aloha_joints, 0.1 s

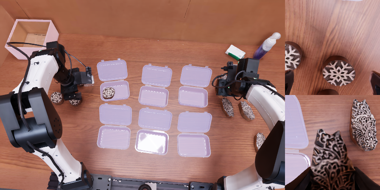R joints -7 104 69 -29 -3 -7, 423 -291 97, 44 0 -90, 1 -100 0, 43. L joints 17 114 87 -62 6 91, 368 346 91, 6 -10 -99, -96 -28 -3, 86. Camera 44 42 803, 41 2 -91, 8 -100 1
[0.301, 1.993, 1.526, -1.080, 0.109, 1.585, 0.94, -0.115, 1.810, 1.209, -0.512, -0.057, -0.116, 0.47]

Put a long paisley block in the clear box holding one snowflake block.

[0.375, 1.998, 1.578, -1.095, 0.104, 1.650, 0.95, -0.016, 1.725, 1.155, -0.489, -0.041, -0.080, 0.00]
